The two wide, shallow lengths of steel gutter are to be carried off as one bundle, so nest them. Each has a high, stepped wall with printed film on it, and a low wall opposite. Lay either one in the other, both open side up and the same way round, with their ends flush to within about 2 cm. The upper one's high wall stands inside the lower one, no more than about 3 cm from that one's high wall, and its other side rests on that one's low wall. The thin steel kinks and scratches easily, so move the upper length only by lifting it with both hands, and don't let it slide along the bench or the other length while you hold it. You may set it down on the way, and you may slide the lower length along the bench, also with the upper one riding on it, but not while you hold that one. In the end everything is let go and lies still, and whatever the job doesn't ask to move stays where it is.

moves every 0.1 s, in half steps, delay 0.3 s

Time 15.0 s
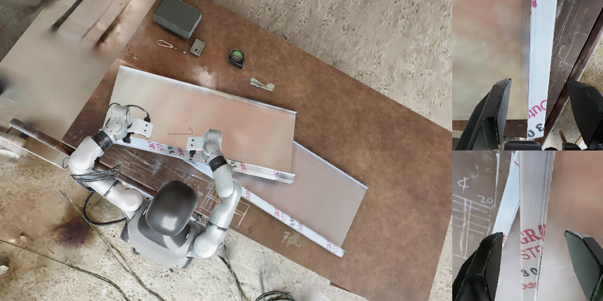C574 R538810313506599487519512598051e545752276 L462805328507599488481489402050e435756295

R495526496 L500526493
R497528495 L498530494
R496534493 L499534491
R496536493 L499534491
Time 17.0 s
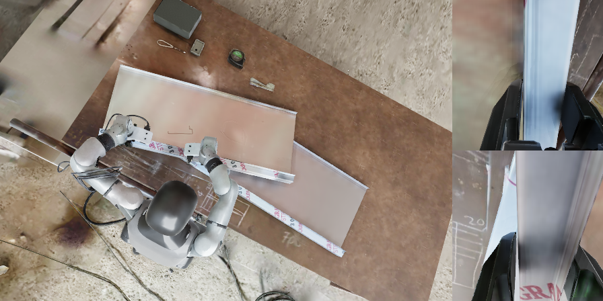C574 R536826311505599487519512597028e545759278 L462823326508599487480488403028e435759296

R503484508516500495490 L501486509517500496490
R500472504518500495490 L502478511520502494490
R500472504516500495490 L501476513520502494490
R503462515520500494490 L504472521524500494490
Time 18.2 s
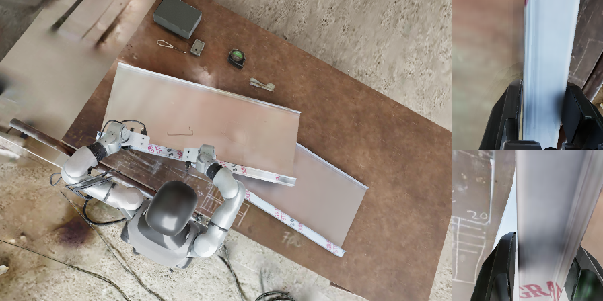C574 R537819308511599502519496598030e549752275 L462817323515599501480504402029e430756288

R499474524513498499490 L499488524514500500490
R499474524513498499490 L499488524514500500490
R498478523511498498490 L500490522512500500490
R496484517509498499490 L498494516508500502490
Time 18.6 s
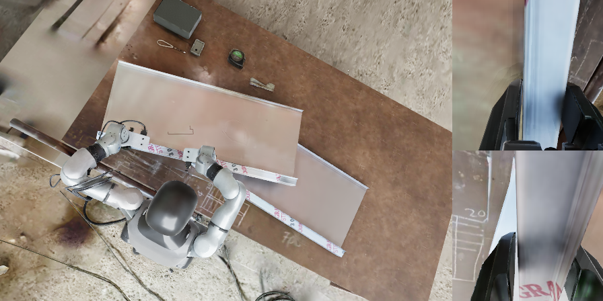C574 R537818309512599504520494598030e549750275 L462816324516599503480506402029e430756287

R498490511 L498498508
R499494506 L498500504
R500496504
R499496503
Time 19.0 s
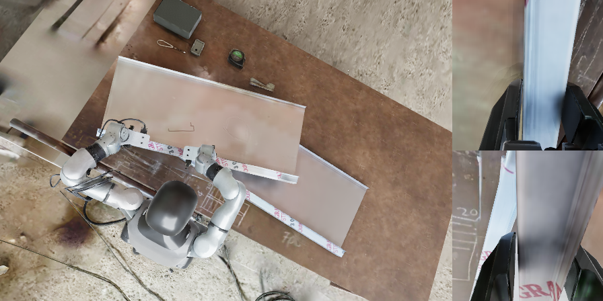C574 R537817311513599507520491598030e549750274 L462815326516598507480511403029e430756287

hold
hold
hold
hold
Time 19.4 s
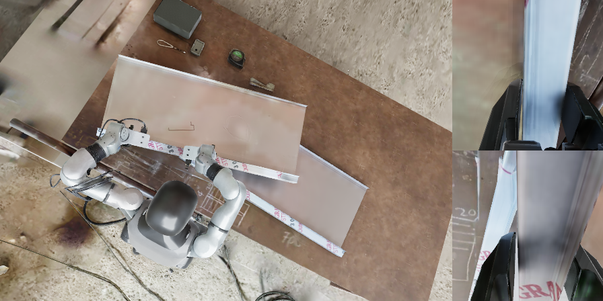C574 R537816311513599508519490598030e549749274 L462815327516598508480511403029e430756287

R511500498500502500490 L512500500499502498490
R522500493500504500490 L524500501499504498490
R531502489500506500490 L533500503499506498490
R535504487499508498490 L537500502499506498490
R535506487499508498490 L536500500499506498490
R533506485499508498490 L537500498497506499490
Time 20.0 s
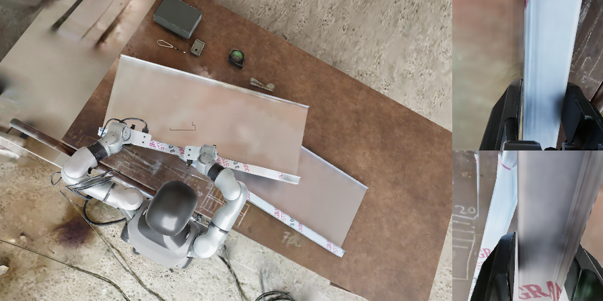C574 R540815310513599508521489597030e551749273 L465815328516598508477512403029e431756290

R535506484499508498490 L537500498499506498490
R526508488497506499490 L529500498
R526508488497506499490 L527500497499504498490
R528508489497506499490 L531498499499506498490
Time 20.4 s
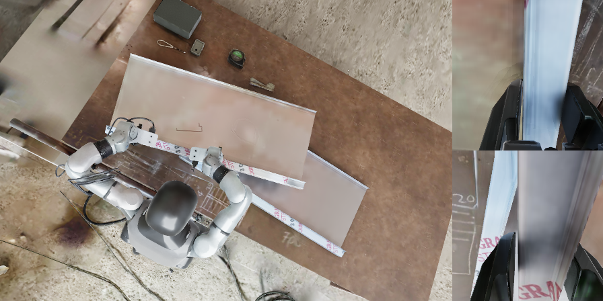C574 R544815309513599508524489596030e554748271 L471815328516598508474512404029e433757293

R533506485497508499490 L538498499498508497490
R535506484499508498490 L539498501498508497490
R534506483497508499490 L539498498498506497490
R535508484499508498490 L539496498499506498490
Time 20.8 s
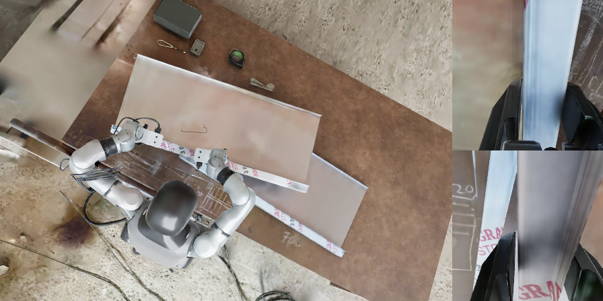C574 R548815308513599508527489596030e556748269 L475816329515599507472512405029e436758297

R535508487499508498490 L538496499499506498490
R526508488497508499490 L529498500
R526508488497506499490 L528498499498506497490
R527508487497508499490 L531496499498506497490
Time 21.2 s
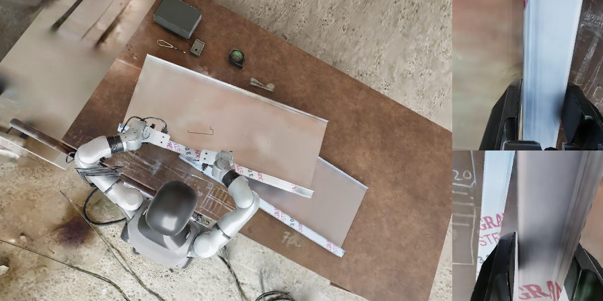C574 R553815305514599507530489595030e559747267 L481816329516599507469511406029e439758301

R532508484497508499490 L538496499498508497490
R534508483499508498490e521512484 L539496498499506498490
R534508483499508498490e521512481 L539496498499508498490
R533506485499508498490 L538496499499506498490
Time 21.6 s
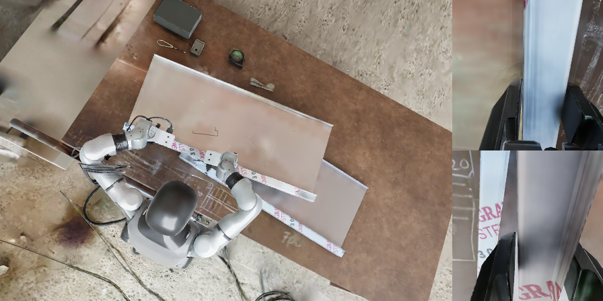C574 R558815304514599507533489594030e562748264 L486816330516599506465511407029e444759304

R533502488499508498490 L537494502500506496490
R525504491499506498490 L529494500
R524506489497506499490 L528494499499506498490
R527508487497508499490 L531494499497506499490
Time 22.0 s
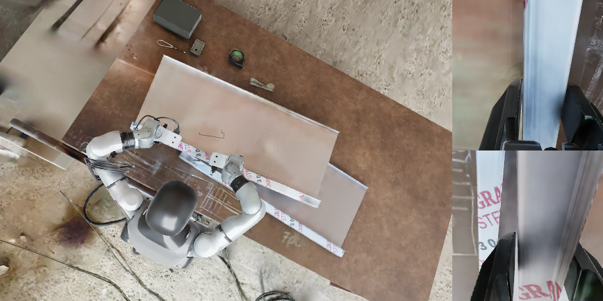C574 R562815302514599506536489592030e564748262 L492816331516598506463512408029e447759307

R532508484497508499490 L538494499499506498490
R531508485497508499490 L538496499499508498490
R531508485497508499490 L536494500499508498490
R532506487500508500490 L537494502499508498490
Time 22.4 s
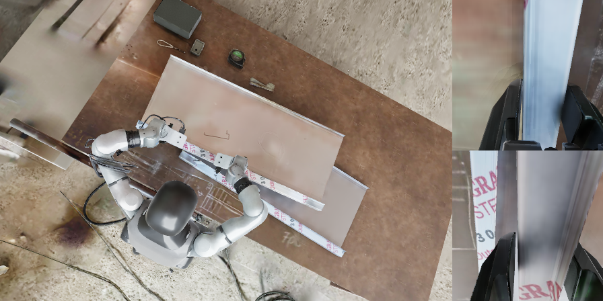C574 R566815300515599506539489591030e566748260 L497817331517598505460511409029e452760309

R532506487500508500490 L537492502499508498490
R522506490500506500490 L526492500
R522508490499506498490 L526494500499504498490
R524510489497506499490 L529496500499506498490
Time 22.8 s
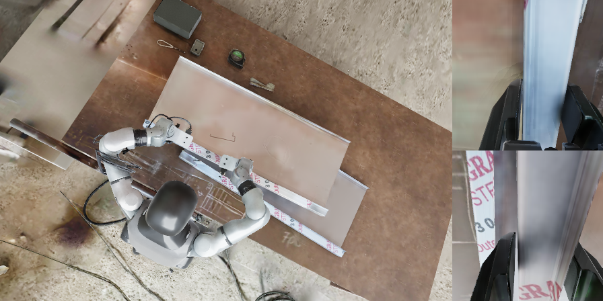C574 R572815298515599505543489590030e568748257 L503817332517598504456511411029e457761311

R532512487497508499490 L536496500499506498490
R530512488498508501490 L536496500499508498490
R531510485500508500490 L538496499501508497490
R531510485500508500490 L538494499501508497490
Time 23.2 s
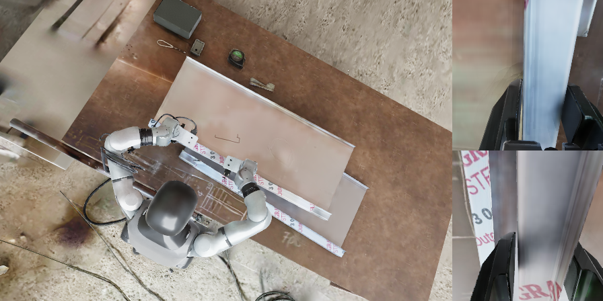C574 R575816297515599504545489589030e569749255 L507817332517598503455511411029e461761312

R531510485499508498490 L538494499501508497490
R522510490499506498490 L527494501
R523512488497506499490 L526496495
R526514485 L528498491
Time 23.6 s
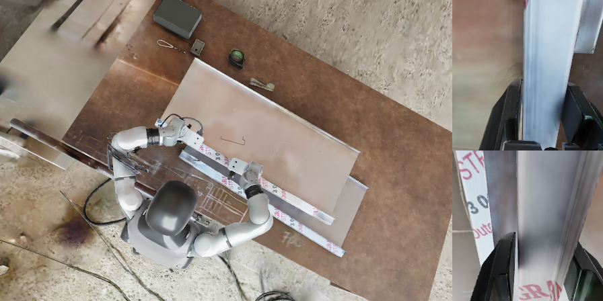C574 R580816295515599504547489587030e570749253 L513818332517598503452511413029e466762313

R530518480 L535502487499504498490
R532518479500506500490 L536502486
R531518478 L535504487499504498490
R532518479 L533502485
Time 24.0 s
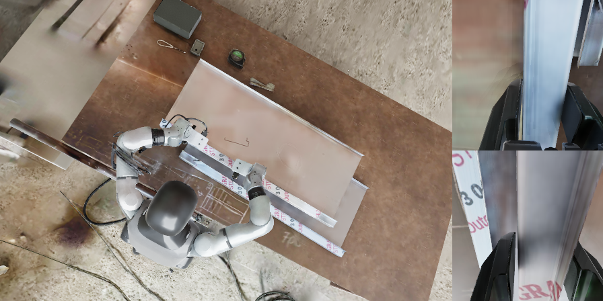C574 R583817293515599504549489587030e571750252 L517819331517598503451511414029e470763313

R530516480 L532502487499504498490
R530518483 L531504485
R530518480 L530506483
R529520479 L529508479
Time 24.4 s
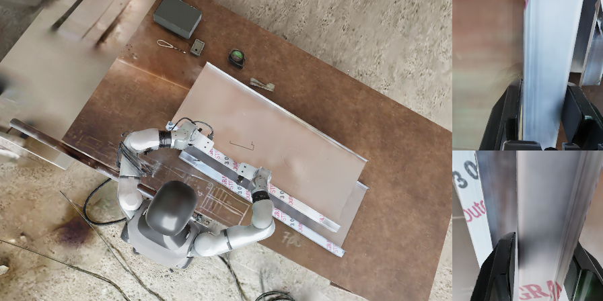C574 R588819290515599504550489586030e573751249 L523821330517598503449511415029e475765313

R529520479e510520486 L529506479
R529520479e508520487 L529506479
R529518482 L529506479
R530516480 L530504480
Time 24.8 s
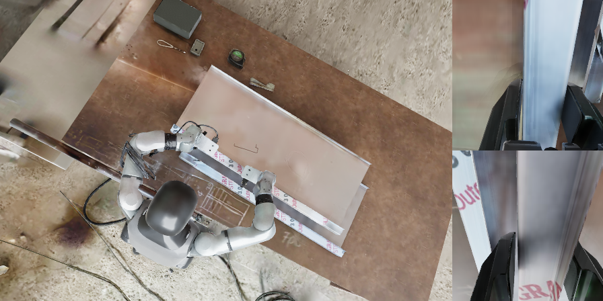C574 R593822287515599504550489586030e574753247 L527823327517598503449512415029e480767312

R522514486 L523500485
R521516484 L522502483
R522518483 L524506482
R526522478 L527508480
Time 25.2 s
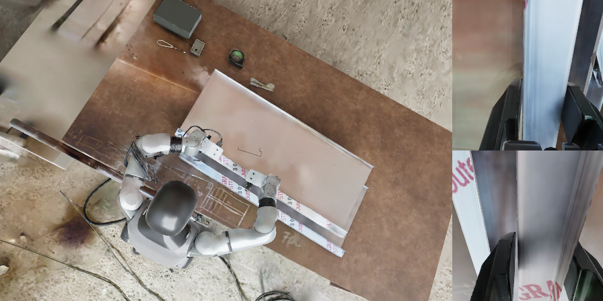C574 R597824285515599504550489586030e575755245 L532825324518598503449512415029e484769311

R525522476 L527508480
R525520479 L526506481
R521518481 L524504482
R520518483 L521502484
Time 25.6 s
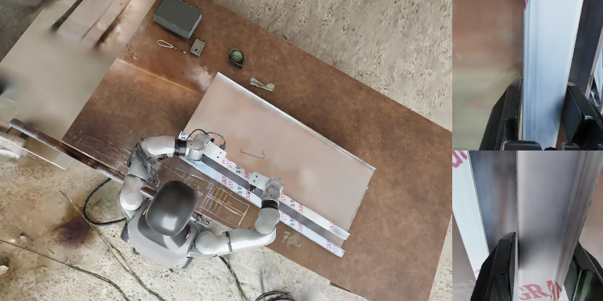C574 R601826282515599504550489586030e575757244 L536828321517598503449511414029e488770310

R518516484 L519502485
R516516485 L519502485
R513514487 L517500489
R511514488 L515500490
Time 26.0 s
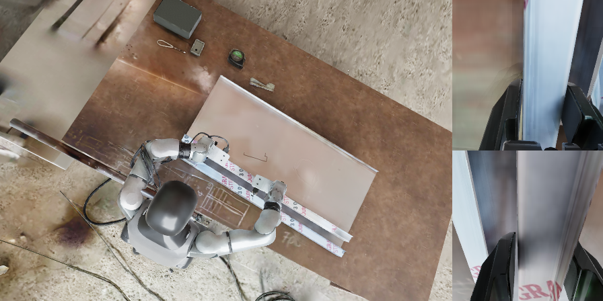C574 R604827280515599504549489586030e575758244 L538829319518598503450512414029e491772308

R511516488 L513500491
R510516489 L512500490
R510514489 L512500490
R510514489 L512498492
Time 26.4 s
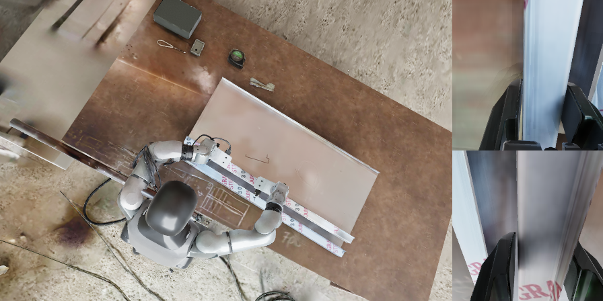C574 R606829279515599504549489586030e576759244 L541831318518598503450511414029e493773307

R510514489 L512498492
R507514488 L512498492
R507512488 L512496492
R507512488 L512496492
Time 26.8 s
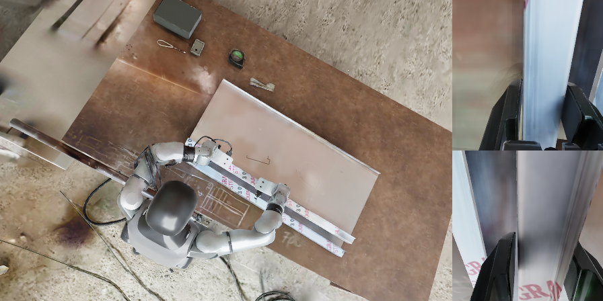C574 R608829278515599504549489586030e576760244 L542832317518598503450511414029e494773306

R508512490 L512496492
R508514490 L512496492
R508514490 L510498493
R507514488 L512496492
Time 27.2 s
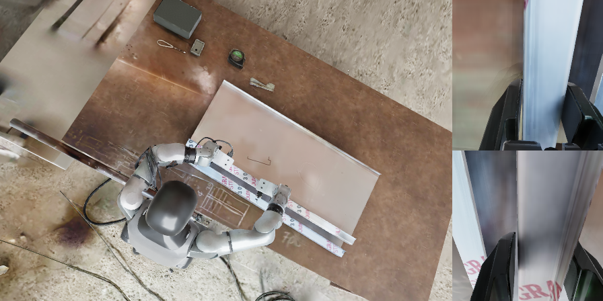C574 R608830277516599504549489586030e576761244 L543832316518598503450511414029e495774305

R507512488 L512496492
R507512488 L513496494
R505512490 L511496495
R503512491 L508494497
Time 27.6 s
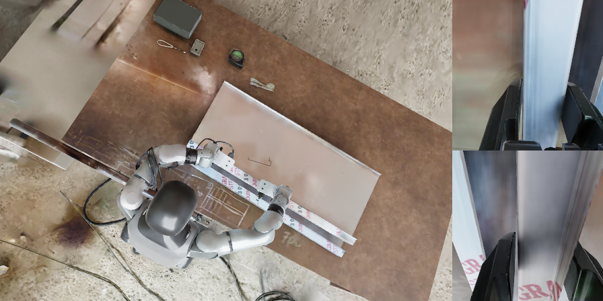C574 R610831277516599504549489587030e576762244 L544833315518598502450511414029e496774304

R500510493 L505492497
R498510494 L503492498
R500510493 L503492498
R498510494 L503492498
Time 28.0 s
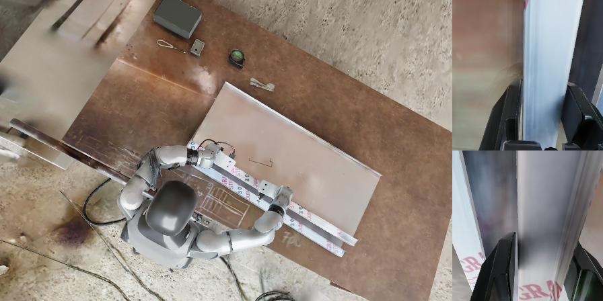C574 R610831276516599504549489586030e576762244 L545833315518598503450511414029e497775304

R500508493 L503492498
R501506494 L504492500
R503504493 L506494498
R503502493 L505496497
R503502493 L505496497
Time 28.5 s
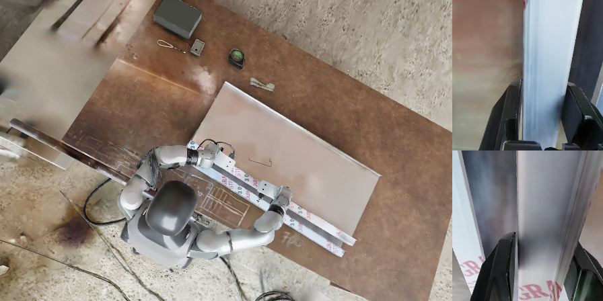C574 R610832276515599505549488586030e576762244 L544833315517598503450511414029e497774304

R501502494 L505498497
L503498498
hold
hold
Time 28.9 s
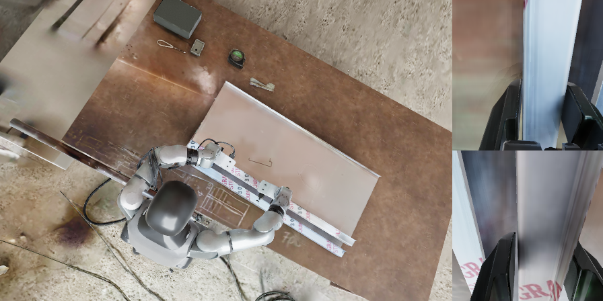C574 R610832276515599505550489586030e576762244 L545833315518598503449511415029e497774304

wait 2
R499506498 L502506499
R499512498 L501510497
R499514498 L499514498
R498514501 L497516499
R497512502 L498516501
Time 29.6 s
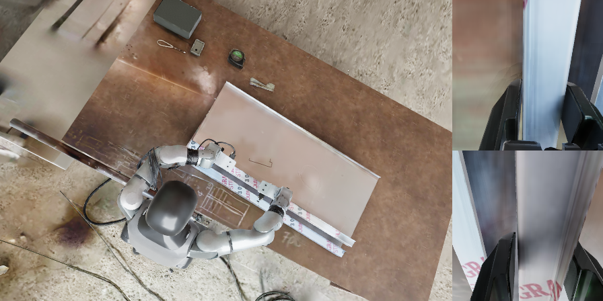C574 R610833275515599504551489585030e576763244 L545833314518598502449511415029e497775304

R497512502 L498516501
R497512502 L497514502
R496512505 L494514502
R496510505 L497512502
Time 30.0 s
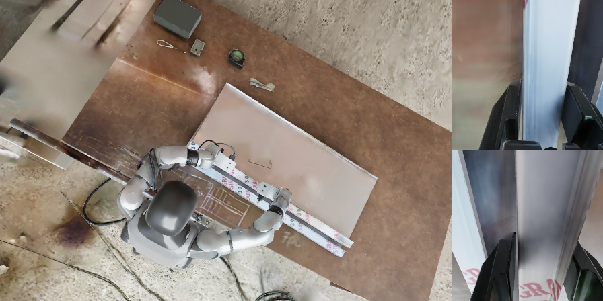C574 R610835274515599504551489585030e576764244 L545835314518598502448511415029e497775304

R496510505 L497512502
R497510502 L497512502
R495510503 L497514502
R496510500499500503490 L496514500
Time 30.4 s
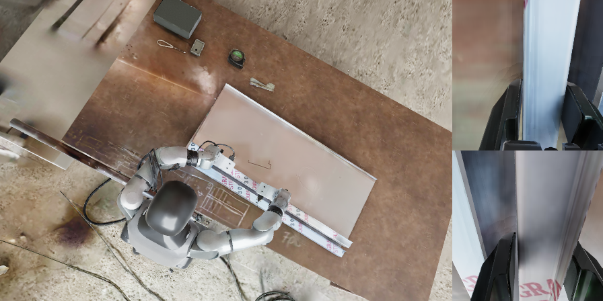C574 R610837274515599504551489585030e576765244 L545836314518598502449511415029e497776303

R494512502 L496516500
R494512502 L493516500
R494512499497500502490 L496516500499500503490
R494510499 L493514500
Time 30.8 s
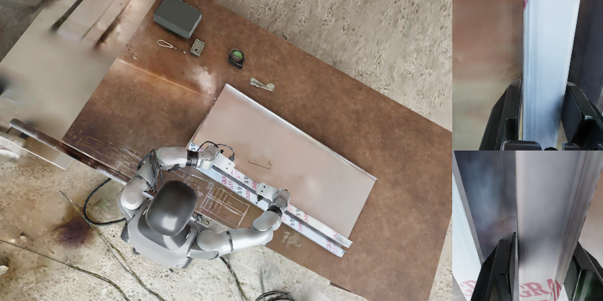C574 R610838275516599504551488585030e576766245 L545838314519598502449512415029e497777303

R494510499 L493512500
R492508498 L492510498
R492508498498498504514 L490510499499500506514
R492508498498498504505 L490508499499500506505
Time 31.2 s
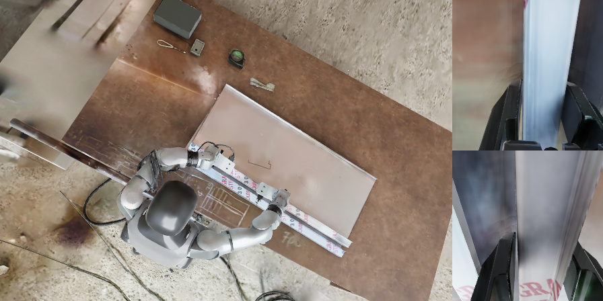C574 R611839275516599504551489585029e575767245 L545838314519598502449512415029e497778303

R492508498 L489508498
R488510493496500505500 L482514495495496508500
R490508495 L483512496497496507500
R491508494 L490510495496498505500
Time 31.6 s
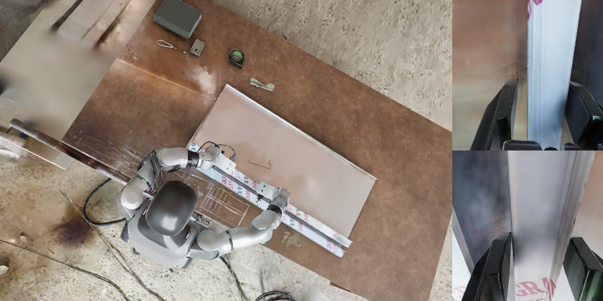C574 R611838275516599505551488585035e575767246 L546838314520598503448514416034e498778303

R496506493 L492508495
R497504495 L495506496
R497502495 L498504494
R497502495 L500502496
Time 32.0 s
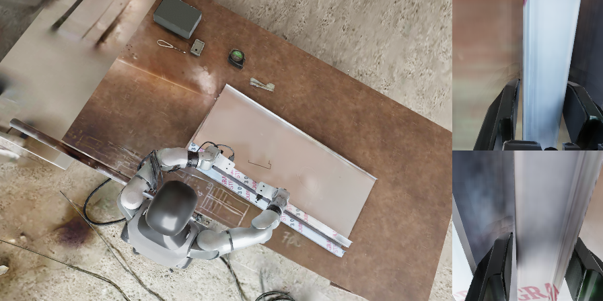C574 R610839276515599505551488585034e575767246 L545839315518598504449513415034e498778303

R498502497 L500502496
R500502496 L500502496
R500502496
R500502496
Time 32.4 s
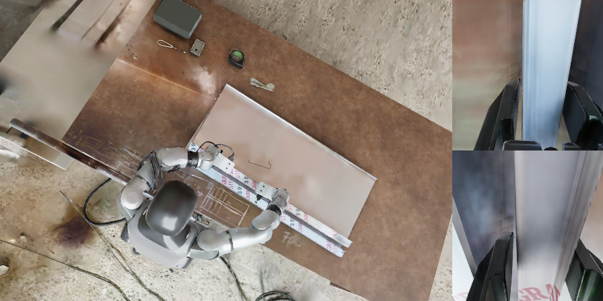C574 R610839275515599505551488585033e575767246 L545839315518598503449512415033e498778303

hold
hold
R499490498 L497490499
R499478498 L497476502
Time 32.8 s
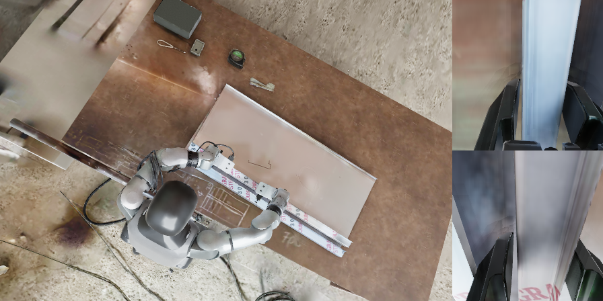C574 R610839275515599505551488585033e575767245 L545839314518598503449512415033e497778303

R497470499 L497468502
R498466501 L499462503
R498464504 L501460502
R499462506 L499456503
R500462504 L499456506
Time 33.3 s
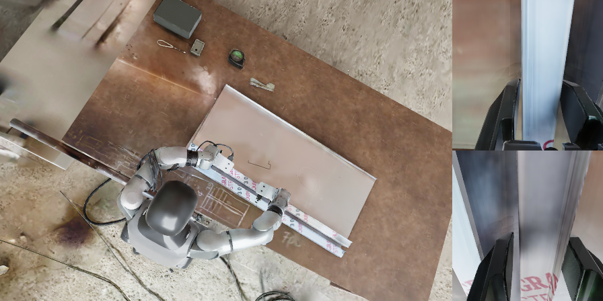C574 R609835274513599503552490585033e576763244 L543835314516599502448510415033e496776304

R499462506 L500456504
R500468507 L503462505
R502468506501498497515 L503462505502498496514
R503466505501496497515 L505460504502498496514
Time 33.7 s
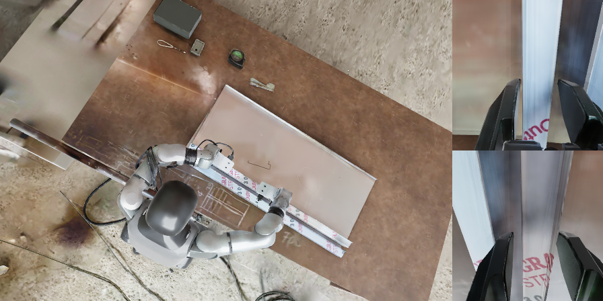C574 R608829274513599503552491585033e576759241 L542830313516599502448510415033e495772305

R507460507504498495509 L507456503502498496509
R505458508504496495500 L507454503
R504460507504496495500 L505454504
R504462507504496495500 L505456504
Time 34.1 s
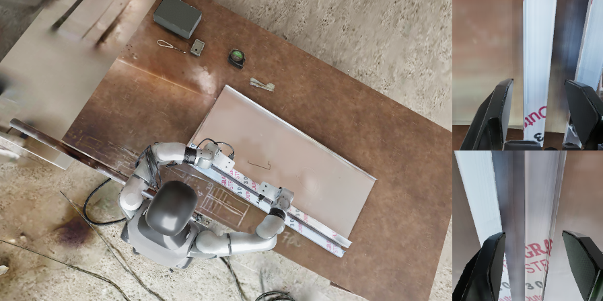C574 R608825273513599502552492585047e576757239 L542825313516599502448510415046e495769306

R504462507504498495513 L507458500502498496512
R505460508504498495513 L507456500502498496512
R507460507505498497507 L507456500502498496507
R505464508505496497500 L507460500
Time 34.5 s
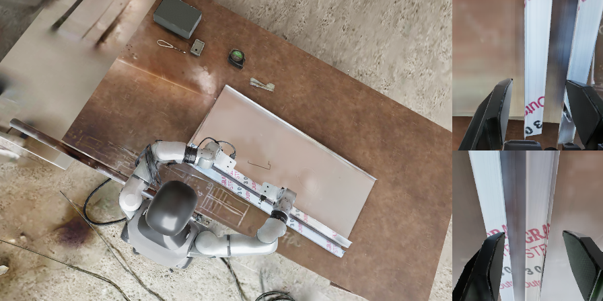C574 R608819272513599502552492585053e576754237 L542820312516599501448510415052e495766306

R506476513505496497500 L508472505502498496500
R505484516506496494500 L507482507504498495500
R505488518506496494500 L505488508503498493500
R505488518507498496500 L505488508504498495500
